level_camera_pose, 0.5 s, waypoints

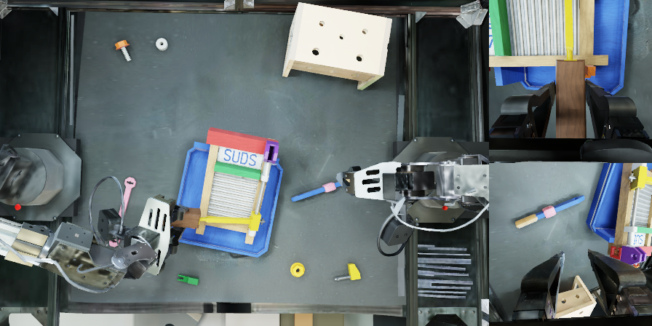R 224 701 7, -38 92 1, -92 -38 -7, 32. L -116 740 -80, 31 91 28, -20 35 -92, 36. Camera 859, 2 100 5, 100 -2 0
R556675252462592501408462493032 L471685230531591528480535408036

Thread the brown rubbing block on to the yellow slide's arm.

R556675252462592501408462493031 L474686231530591528481534408000
